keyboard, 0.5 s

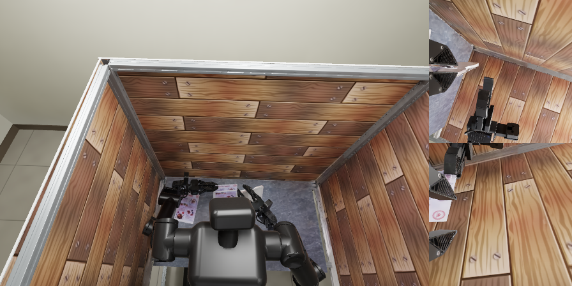R 172 1328 465, -61 5 79, 78 16 60, 43. L 20 1363 489, 100 5 4, 6 -28 -96, 9. Camera 1630, 1 86 51, 100 -1 0

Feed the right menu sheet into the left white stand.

R> w1 L> d2 f19 s6 x9
